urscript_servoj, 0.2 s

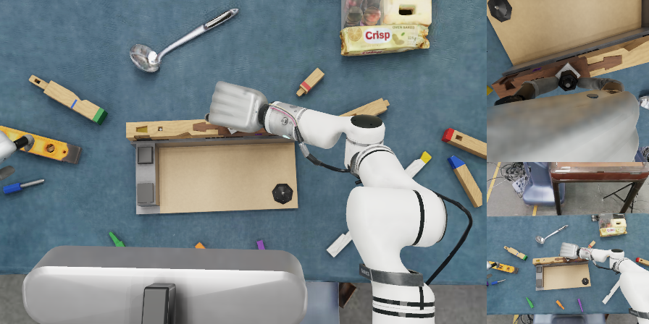R joints 89 -87 -26 -54 -96 52 24, 464 -23 130, 0 1 -100, 24 97 0, 25, tips 4 98 117, -9 121 146, -17 78 93, -35 75 87, -51 83 81. L joints -33 -49 4 -70 119 68 -26, 373 368 213, -1 -28 -96, 75 -64 18, 39, tips -1 87 124, 19 122 151, 18 80 75, 34 84 73, 51 87 68. Camera 226 -42 1136, 15 0 -99, 0 -100 0
servoj([1.5476, -1.5170, -0.4518, -0.9493, -1.6722, 0.9061, 0.4146]) # right
rq_move(195) # right
set_thumb([0.004, 0.098, 0.117]) # right
set_index([-0.009, 0.121, 0.146]) # right
set_middle([-0.017, 0.078, 0.093]) # right
set_ring([-0.035, 0.075, 0.087]) # right
set_little([-0.051, 0.083, 0.081]) # right
servoj([-0.5714, -0.8546, 0.0645, -1.2290, 2.0780, 1.1899, -0.4557]) # left
rq_move(158) # left
set_thumb([-0.001, 0.087, 0.124]) # left
set_index([0.019, 0.122, 0.151]) # left
set_middle([0.018, 0.080, 0.075]) # left
set_ring([0.034, 0.084, 0.073]) # left
set_little([0.051, 0.087, 0.068]) # left

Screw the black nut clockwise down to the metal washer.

servoj([1.5592, -1.4948, -0.4272, -1.0278, -1.6061, 0.8494, 0.3448]) # right
rq_move(255) # right
set_index([-0.009, 0.122, 0.146]) # right
rq_move(149) # left
set_thumb([-0.001, 0.088, 0.124]) # left
set_index([0.019, 0.121, 0.151]) # left
